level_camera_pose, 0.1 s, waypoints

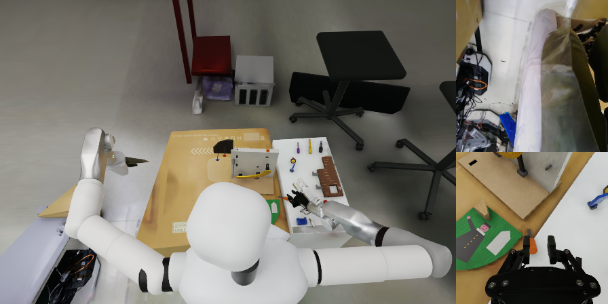R 275 1165 560, -43 61 67, 77 -14 62, 23. L -518 1100 623, -8 100 1, 97 7 24, 70. Camera 1250, -1 83 56, 100 1 0
R569791390457561567577486562023 L371775406492600501597507524070

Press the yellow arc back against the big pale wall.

R571796388450561562571488570036
